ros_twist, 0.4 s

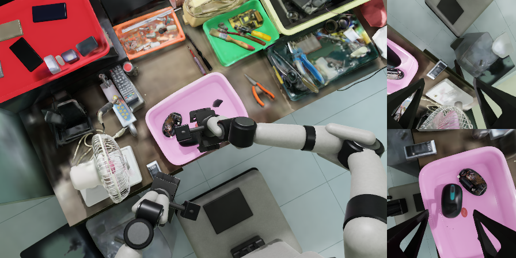R 422 -1 86, 9 41 -91, 98 -21 0, 81. L 296 174 143, -3 -1 -100, -69 73 2, 89. Camera 320 58 1102, 12 -6 -99, -46 -89 0

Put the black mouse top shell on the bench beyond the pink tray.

right_twist: {linear: {x: 0.011, y: 0.020, z: -0.046}, angular: {x: 0.09, y: 0.00, z: 0.05}}
right_gripper: {position: 0.075}
left_twist: {linear: {x: 0.000, y: 0.000, z: 0.000}, angular: {x: 0.00, y: 0.00, z: 0.00}}
left_gripper: {position: 0.090}
